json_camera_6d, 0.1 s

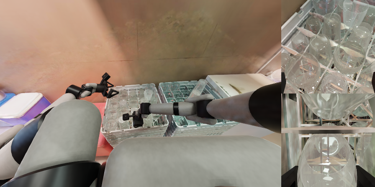R -40 233 688, -26 70 66, -12 -71 70, 57. L -190 -31 652, 69 2 72, 58 58 -57, 89. Base. Camera 1410, 0 -70 -71
{"right": {"position": [-0.040, 0.233, 0.688], "rotation": [-0.958, -0.099, -0.269, -0.123, -0.705, 0.698], "gripper": 0.057}, "left": {"position": [-0.190, -0.031, 0.652], "rotation": [0.432, -0.813, -0.390, 0.576, 0.582, -0.574], "gripper": 0.089}, "base": [0.000, 0.000, 0.000]}

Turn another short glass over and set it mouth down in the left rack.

{"right": {"position": [-0.040, 0.233, 0.688], "rotation": [-0.958, -0.099, -0.269, -0.123, -0.705, 0.698], "gripper": 0.021}, "left": {"position": [-0.190, -0.031, 0.652], "rotation": [0.432, -0.813, -0.392, 0.575, 0.582, -0.575], "gripper": 0.090}, "base": [0.000, 0.000, -0.001]}
